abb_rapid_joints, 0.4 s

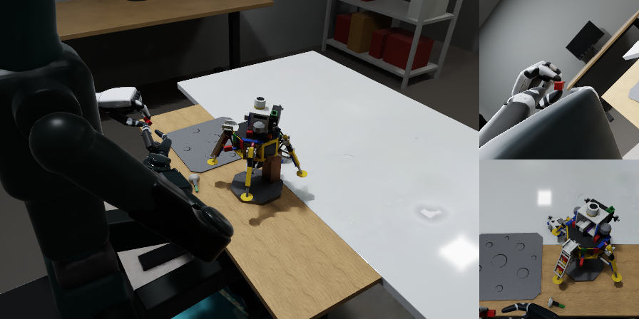R joints -40 -15 80 -22 63 7 -42, 256 175 159, 18 94 28, 67 9 -74, 34, tips -29 54 215, -22 103 208, -28 67 143, -46 80 131, -69 90 130. L joints 26 51 -10 -39 55 -3 20, 259 206 165, 54 -68 -49, 66 -1 75, 12, tips 9 78 217, 3 111 213, 16 74 153, 34 84 140, 58 94 142. Camera -34 -789 747, 42 69 -58, 85 -52 -1
T_ROB_R: MoveAbsJ [-40.0,-15.2,80.5,-21.5,63.4,7.4,-41.9], vmax, fine, tool0;
T_ROB_R: g_MoveTo 33.9;
T_ROB_R: Set_thumb [-28.7,53.6,214.7];
T_ROB_R: Set_index [-21.6,103.1,208.0];
T_ROB_R: Set_middle [-28.0,66.8,143.3];
T_ROB_R: Set_ring [-45.8,79.9,130.8];
T_ROB_R: Set_little [-69.2,89.6,130.0];
T_ROB_L: MoveAbsJ [26.2,50.8,-10.4,-38.6,54.6,-3.1,19.9], vmax, fine, tool0;
T_ROB_L: g_MoveTo 11.5;
T_ROB_L: Set_thumb [8.9,78.2,216.7];
T_ROB_L: Set_index [2.5,111.3,212.7];
T_ROB_L: Set_middle [15.7,73.5,152.9];
T_ROB_L: Set_ring [34.2,84.2,140.5];
T_ROB_L: Set_little [58.2,94.2,142.2];

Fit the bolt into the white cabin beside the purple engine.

T_ROB_R: MoveAbsJ [-42.3,-12.9,82.4,-20.0,64.3,5.1,-44.3], vmax, fine, tool0;
T_ROB_R: g_MoveTo 41.0;
T_ROB_R: Set_thumb [-28.8,53.9,214.6];
T_ROB_R: Set_index [-21.7,103.0,208.0];
T_ROB_R: Set_middle [-27.9,66.8,143.1];
T_ROB_L: g_MoveTo 0.0;
T_ROB_L: Set_thumb [8.9,78.1,216.8];
T_ROB_L: Set_index [2.5,111.4,212.7];
